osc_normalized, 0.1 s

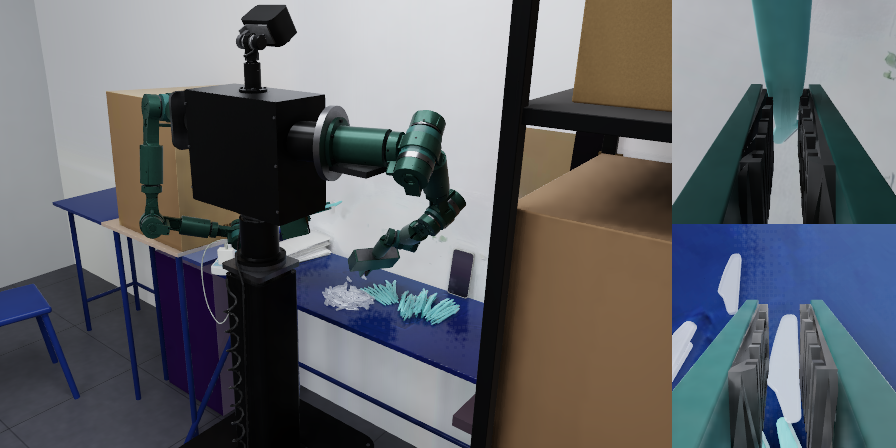R 476 59 53, 37 61 -71, 84 -54 -3, 12. L 376 139 301, 69 -69 20, -7 -35 -94, 10. Camera -1037 -1085 920, 72 60 -34, 64 -77 0

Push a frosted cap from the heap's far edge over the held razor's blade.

[0.007, -0.026, 0.119, 0.117, 0.063, -0.096, 0.84, 0.000, 0.000, 0.000, 0.000, 0.000, 0.000, 1.00]
